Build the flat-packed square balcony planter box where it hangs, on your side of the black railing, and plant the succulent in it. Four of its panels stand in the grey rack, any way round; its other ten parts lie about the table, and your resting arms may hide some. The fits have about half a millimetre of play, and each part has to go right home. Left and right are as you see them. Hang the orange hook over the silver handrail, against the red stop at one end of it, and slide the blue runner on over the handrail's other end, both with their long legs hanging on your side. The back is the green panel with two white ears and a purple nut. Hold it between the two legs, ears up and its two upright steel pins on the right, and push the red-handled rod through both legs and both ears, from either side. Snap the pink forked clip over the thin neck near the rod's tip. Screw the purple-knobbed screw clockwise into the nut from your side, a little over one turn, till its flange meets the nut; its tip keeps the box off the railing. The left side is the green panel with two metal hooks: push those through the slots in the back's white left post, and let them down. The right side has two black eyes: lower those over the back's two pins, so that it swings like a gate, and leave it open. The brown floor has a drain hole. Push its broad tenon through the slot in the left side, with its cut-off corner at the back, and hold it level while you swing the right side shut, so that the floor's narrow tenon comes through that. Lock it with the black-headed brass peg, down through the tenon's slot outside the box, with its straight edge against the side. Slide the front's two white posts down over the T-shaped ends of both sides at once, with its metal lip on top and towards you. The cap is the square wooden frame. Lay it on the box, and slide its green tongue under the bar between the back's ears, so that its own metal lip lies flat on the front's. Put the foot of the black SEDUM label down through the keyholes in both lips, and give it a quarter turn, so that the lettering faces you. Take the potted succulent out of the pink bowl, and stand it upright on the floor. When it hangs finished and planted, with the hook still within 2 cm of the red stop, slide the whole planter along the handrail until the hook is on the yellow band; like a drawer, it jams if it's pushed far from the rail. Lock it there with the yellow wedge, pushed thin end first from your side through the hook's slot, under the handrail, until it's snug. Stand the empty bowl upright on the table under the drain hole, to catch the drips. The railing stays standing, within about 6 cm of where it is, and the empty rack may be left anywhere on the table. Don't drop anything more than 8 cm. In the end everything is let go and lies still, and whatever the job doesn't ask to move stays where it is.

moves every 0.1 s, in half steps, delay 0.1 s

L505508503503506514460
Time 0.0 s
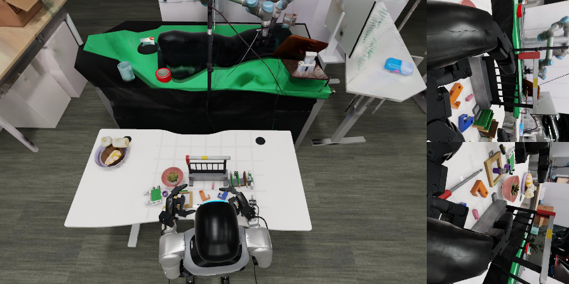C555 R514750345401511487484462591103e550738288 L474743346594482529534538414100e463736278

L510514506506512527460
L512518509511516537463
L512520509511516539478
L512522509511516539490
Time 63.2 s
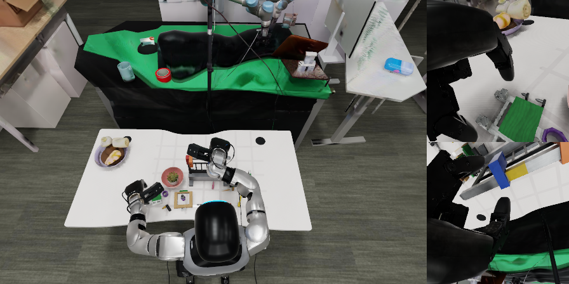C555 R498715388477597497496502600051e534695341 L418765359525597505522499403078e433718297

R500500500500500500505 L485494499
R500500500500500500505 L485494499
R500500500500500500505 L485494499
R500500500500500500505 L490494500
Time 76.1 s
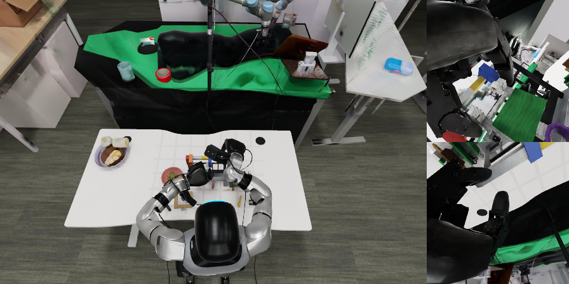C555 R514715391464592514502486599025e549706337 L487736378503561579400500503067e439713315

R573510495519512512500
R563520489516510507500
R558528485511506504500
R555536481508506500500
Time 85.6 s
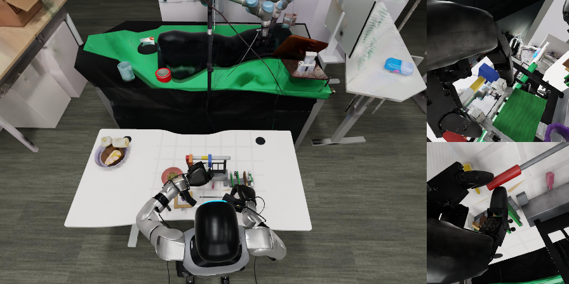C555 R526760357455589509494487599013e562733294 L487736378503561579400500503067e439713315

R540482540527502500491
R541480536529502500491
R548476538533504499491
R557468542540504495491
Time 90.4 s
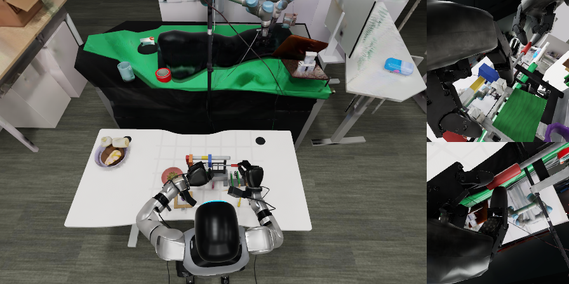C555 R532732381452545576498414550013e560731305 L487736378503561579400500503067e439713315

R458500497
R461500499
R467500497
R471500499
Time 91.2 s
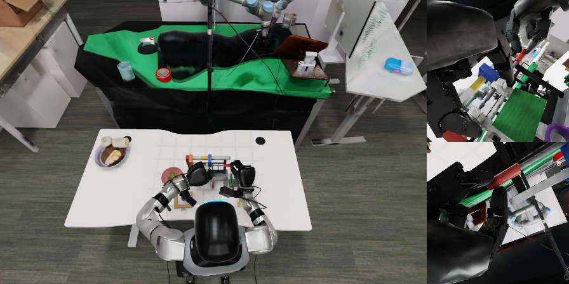C555 R523732381453545576498414551013e556733307 L487736378503561579400500503067e439713315

R477500497
R483498496
R487498497
R489500496
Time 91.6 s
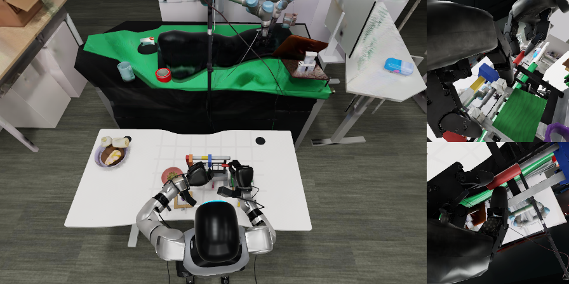C555 R521732381453545576498414550013e554734307 L486736378503561579400500503067e439713315

R489500496
R489500496
R489500496
R491500498
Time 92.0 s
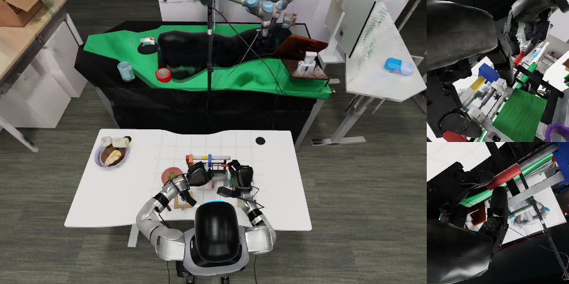C555 R521732381453545576498414550013e554734307 L487736378503561579400500503067e439713315

R493500497
R493500497
R496500499
hold
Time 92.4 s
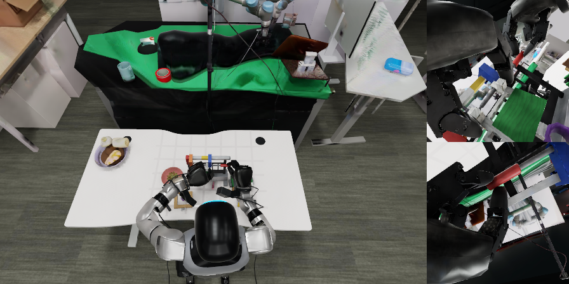C555 R520732381453545576497413550013e554734307 L486736378503561579400500503067e439713315

hold
hold
L500500500500500500519
L500500500500500500519
L500500500500500500515
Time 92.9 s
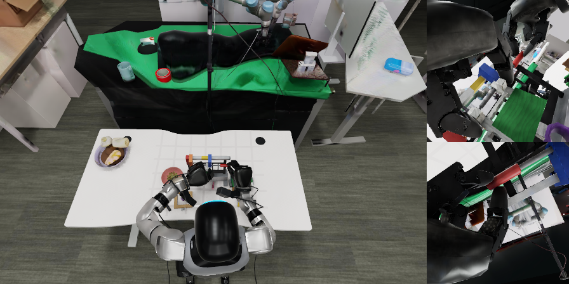C555 R520732381452545575497413550013e554734307 L487736378503561579400500503068e439713315

L500500500500500500510
L498500500500500500508
L500500500500500500506
L500500500500500500505
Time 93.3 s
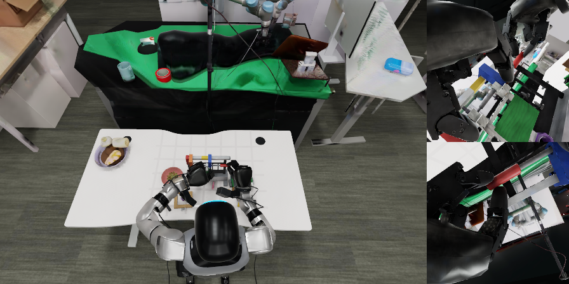C555 R520732381452545575497413550013e554734307 L487736378503561579400501504074e439713315

L498502500500500500505
L498502500500500500505
R498502499 L498502500500500500505
R495502497498502499491 L500500500500500502505
R493500497493502497491 L500500500500500502505
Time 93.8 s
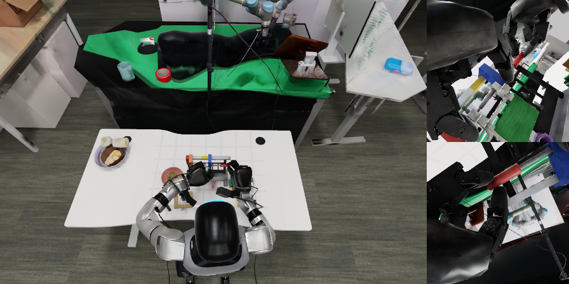C555 R520732381452545575497414550013e554734307 L487736378503561579400501504075e439713315

R491500498491500498491
R494502499490500500491
R491502498490500500491
R491502498490498500491
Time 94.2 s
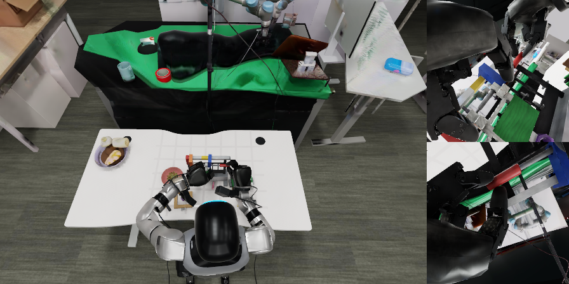C555 R519732381454549574497416554013e553734307 L486736378503561579400500504075e439713315

R489500498490498500491
R487500497490498500491
R487500497488498501491
R487500499488498501491
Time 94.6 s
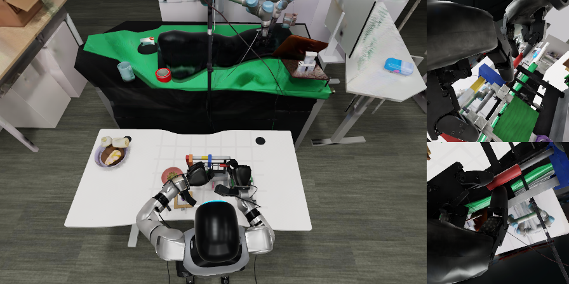C555 R519732381455554571497419559013e553734307 L487736378503561579400500504075e439713315

R485498499490496500491
R485498497490496502491
R483496498490496502491
R483496496490496502491
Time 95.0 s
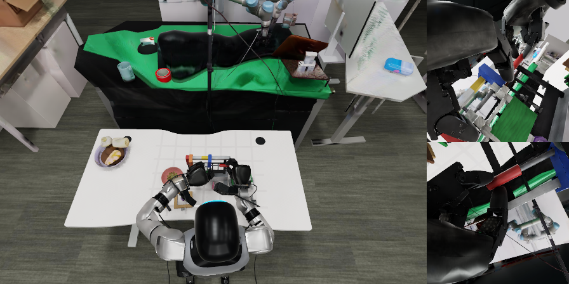C555 R519732382456559568497424564013e553734308 L486736378503561579400500504076e439713315

R481496496492494502491
R481494496492494502491
R481494498492494502491
R479494497494494501491
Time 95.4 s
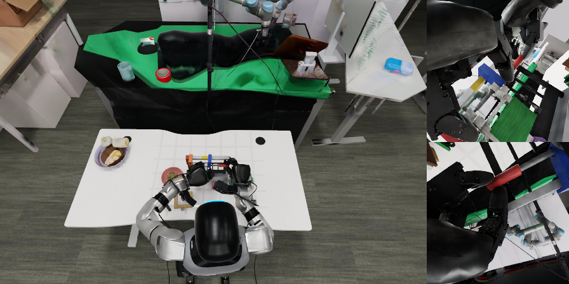C555 R518732382456563564498428569013e552734308 L486736378503561579400500504076e439713315

R476494495499494502491
R474494496504494501491
R472492496509492502492
R470494495511490502492
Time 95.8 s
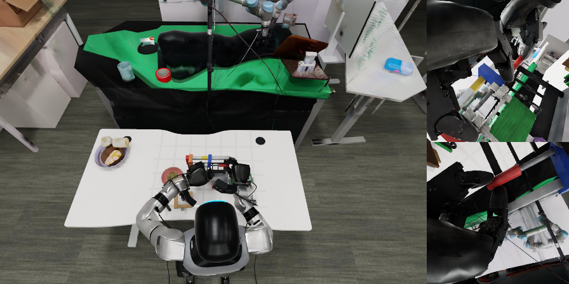C555 R518732383458564564499429570012e552734309 L486736378503561579400500504076e439713315

R468492493513490501492
R466492494513490501492
R463492492513488503492
R461490493513486503492 L500492490
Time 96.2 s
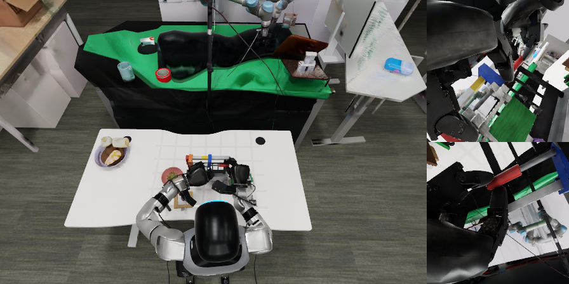C555 R518733383459561568500425566012e551734309 L486736378503561579400500504076e439713315

R461490491515486503492 L500484482
R458490489513486503492 L502478473
R458488489511484504492 L500480473
R458488489509484504492 L501482477
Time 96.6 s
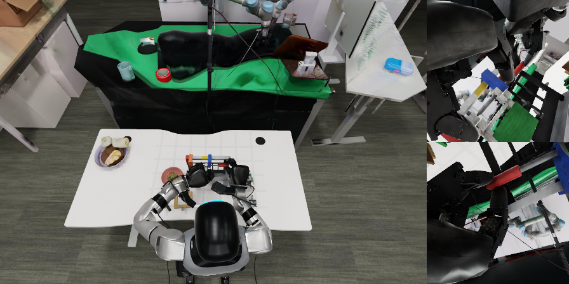C555 R518733383461557572500422562012e550735308 L487734375503561579400499504076e437712314

R457488490507484504492 L500486482
R457488490507484504492 L498488484
R457486490507482504492 L497492488
R454486488509482504492 L498496492
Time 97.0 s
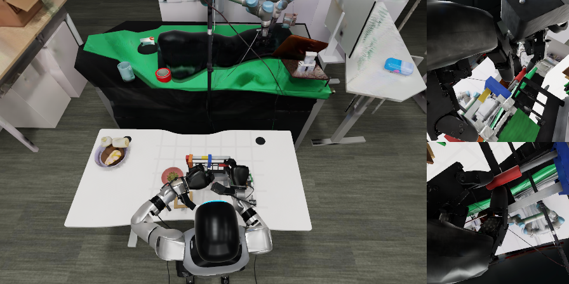C555 R518733383462556574500420560012e550735308 L487731372503560580400499505076e435711312

R452486489511482504492 L497500497
R450486489513482505492 L496502499
R448486487515480505492 L494504499
R446486488515480505492 L494504499
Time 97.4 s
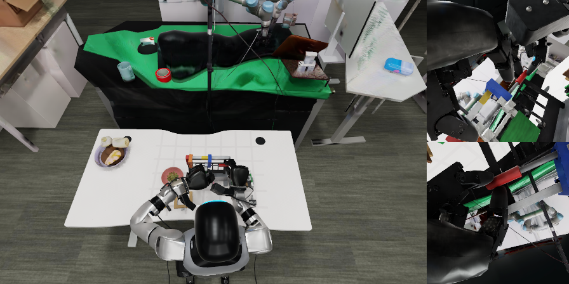C555 R518734383463552577500417556012e549735308 L487730371503561579400499505076e435711311

R443486486513480503492
R443484486509480504492
R443484486507478504492
R443484486505478505492
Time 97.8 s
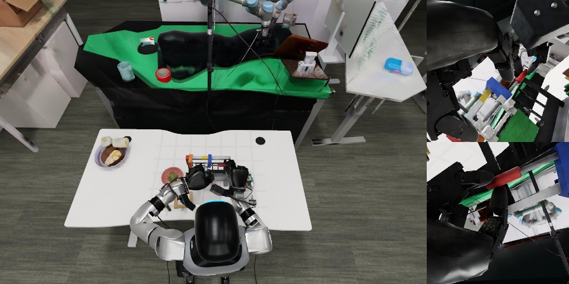C555 R517734383464549579500415553012e549735309 L487731371503561579400500504076e435711311

R443484486506476507492
R443484486504476507492
R443484486504476507492
R445484486504476507492
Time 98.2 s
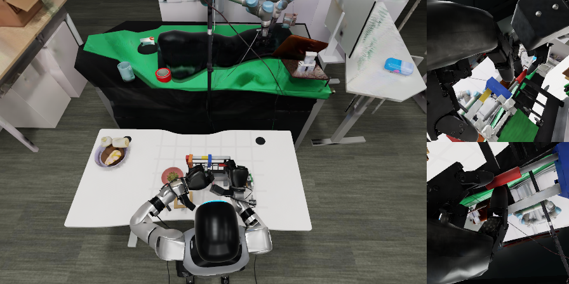C555 R517734383465549580500415552012e549735309 L486731371503561579400500504076e435711311

R445484486504476507492
R445484486504476507492
R443484486504476507492
R445484486504476507492
R445484486501478506492
R445484486501478506492
R500500500500500500492
hold
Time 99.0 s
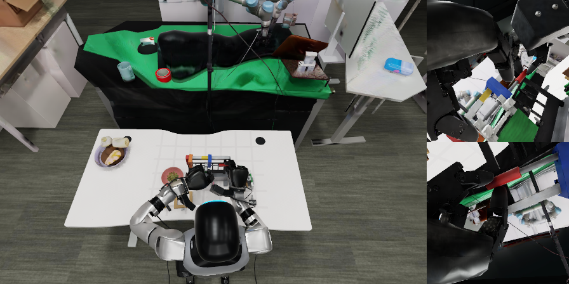C555 R517734383465549580500415552012e549735309 L486731371503561579400500504076e435711311

R496498499
R491500498
R489500498
R489500496
R493500496499492502492
R497498495499490502492
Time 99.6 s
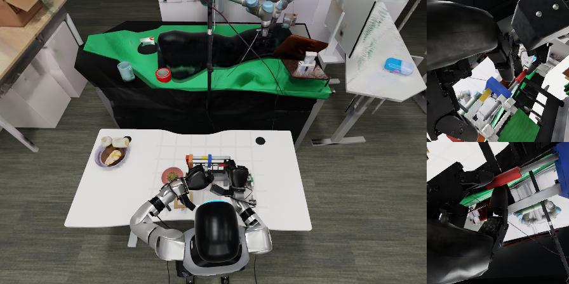C555 R518734383465549580499414552012e549735309 L486731371503561579400500504076e435711311

R499496494500488502492
R501494494501488504492
R501494494501488506492
R503494493499488506492
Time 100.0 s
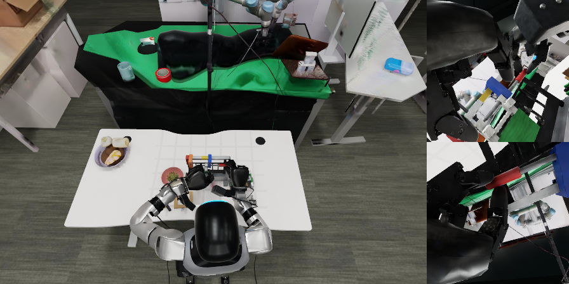C555 R518733382460548578496414551012e551734309 L486731371503561579400500504076e435711311

R503494493499490506492
R504492493501490506492
R504492493501490506492
R505492495501490504492
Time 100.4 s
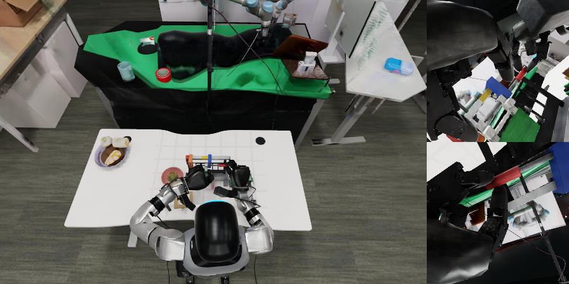C555 R518733382455548575495414551012e553734308 L486731371503561579400500504076e435711311

R505492497501496504492
R504494499
R504494499
R504496499
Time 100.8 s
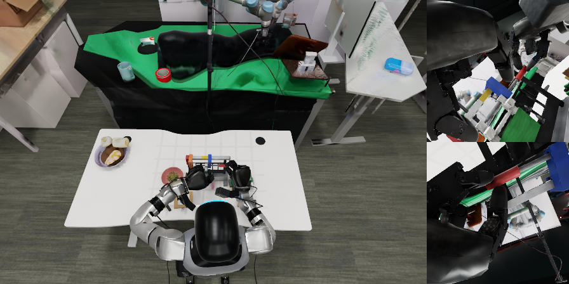C555 R518733381452547574493414551012e554733308 L486731371503561579400500504076e435711311

R504496499
R504496501
R504496501
R504498501
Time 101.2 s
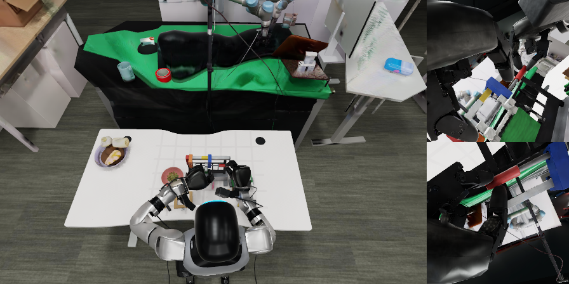C555 R518732381451547574494414551012e554734308 L486731371503561579400500504076e435711311

hold
R504502501
R504502501
hold
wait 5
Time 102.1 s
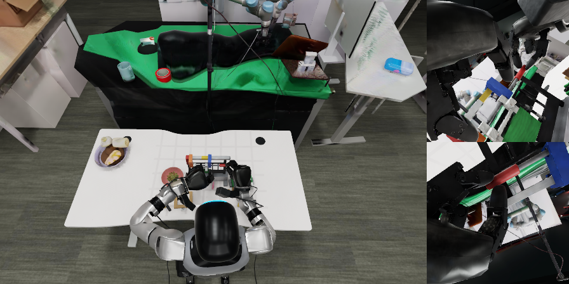C555 R519732381451546574495414550011e554733308 L486731371503561579400500504076e435711311

R500500498498498500493
R499498496498496500493
R495498497
R491500498
R491500498
R489500498
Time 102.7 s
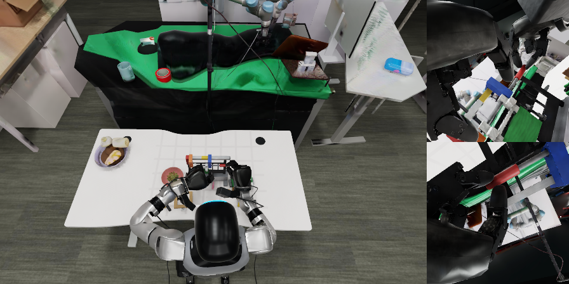C555 R519732381451547573495414551011e555733308 L486731371503561579400500504076e435711311

R487500499
R485500497
R485500497
R483498498
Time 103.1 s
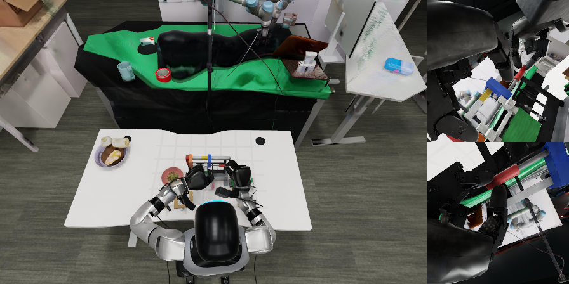C555 R518732381451547573496414551011e554734308 L486731371503561579400500504076e435711311

R483498498
R481498498
R483498498
R485498497
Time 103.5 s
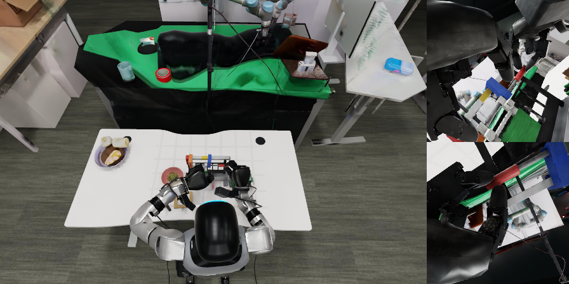C555 R518732381452547574496414552011e554734308 L486731371503561579400500504076e435711311

R485498497502494500493
R485498497502494500493
R485498497502494500493
R485498497
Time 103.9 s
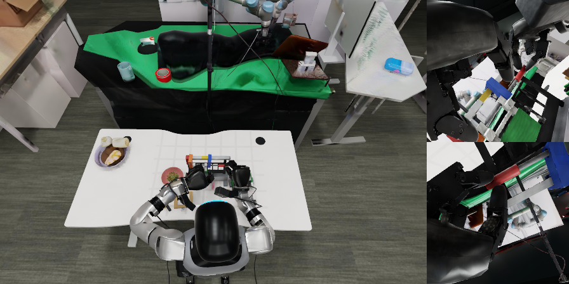C555 R518732381452547574496414551011e553734308 L486731371503561579400500504076e435711311

R487496499
R493496497
R504502499
R509502502
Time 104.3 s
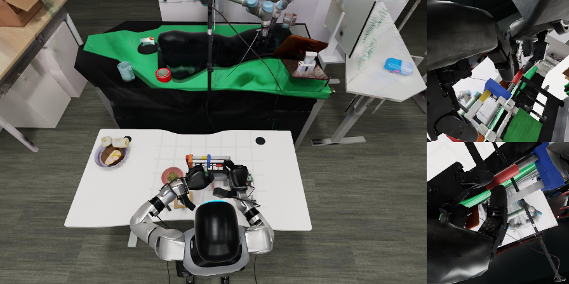C555 R515731380448546572494414551011e553734308 L486731371503561579400500504076e435711311

R507502503
R506502501
R506502501
R504502501
R504502501
R504502501
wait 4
R498502500
R494502499
R490502500
R487502499500498500493
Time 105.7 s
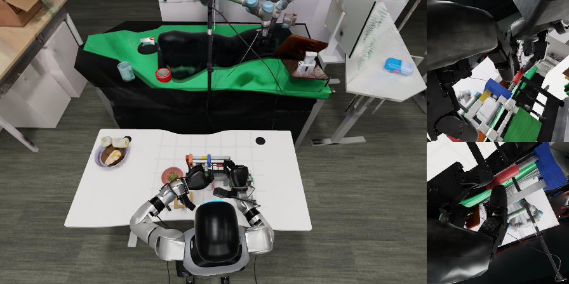C555 R515732380449546573495414551011e553734308 L486731371503561579400500504076e435711311

R485500499
R484500500500496500493
R481500498
R479500497498494500493
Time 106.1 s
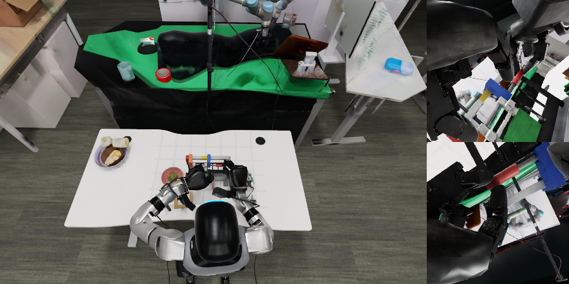C555 R515732381449546573496414551011e552734309 L486731371503561579400500504076e435711311

R481500498498494499493
R483500498500494498493
R485500497
R487500497
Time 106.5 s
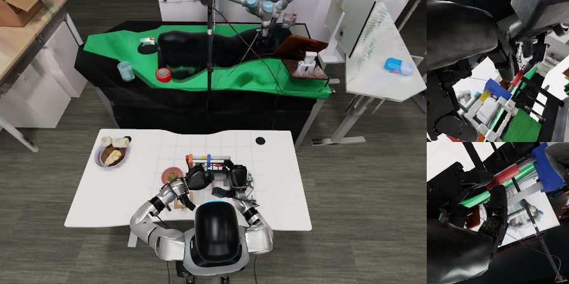C555 R514732381449546573495414551011e552734309 L486731371503561579400500504076e435711311

R487500497
R487500495
R487500497
R491500496
R493500497
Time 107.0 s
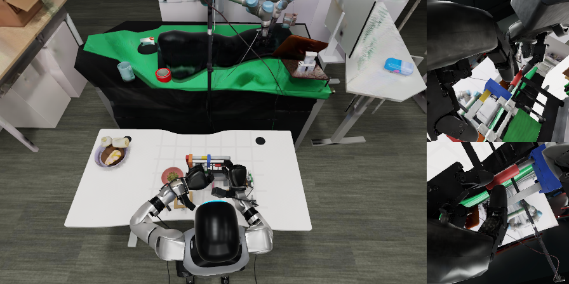C555 R513732381449546573494414550011e552734309 L486731371503561579400500504076e435711311

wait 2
R496500499
R492500500
R490500500
R490500500
